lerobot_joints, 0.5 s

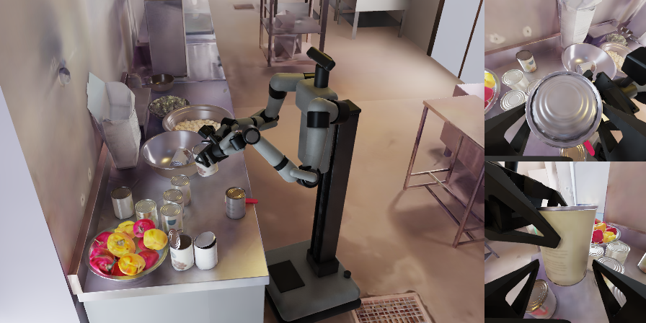R joints 1 28 -16 -130 31 31 -26, 496 16 252, 54 84 -11, 82 -55 -16, 89. L joints -18 22 -5 -131 14 77 -47, 522 43 302, 44 -71 -55, -79 -60 14, 86. Camera 895 1488 1280, -29 -77 -56, -94 35 0
{"right_j1.pos": 0.6, "right_j2.pos": 28.4, "right_j3.pos": -15.7, "right_j4.pos": -129.8, "right_j5.pos": 30.8, "right_j6.pos": 30.8, "right_j7.pos": -26.2, "right_grip.pos": 99, "left_j1.pos": -18.2, "left_j2.pos": 21.8, "left_j3.pos": -4.9, "left_j4.pos": -131.2, "left_j5.pos": 14.3, "left_j6.pos": 76.8, "left_j7.pos": -46.6, "left_grip.pos": 95}

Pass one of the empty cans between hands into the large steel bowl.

{"right_j1.pos": -2.9, "right_j2.pos": 23.5, "right_j3.pos": -19.6, "right_j4.pos": -124.2, "right_j5.pos": 27.9, "right_j6.pos": 30.2, "right_j7.pos": -25.3, "right_grip.pos": 100, "left_j1.pos": -18.2, "left_j2.pos": 21.8, "left_j3.pos": -4.9, "left_j4.pos": -131.2, "left_j5.pos": 14.3, "left_j6.pos": 76.8, "left_j7.pos": -46.6, "left_grip.pos": 89}
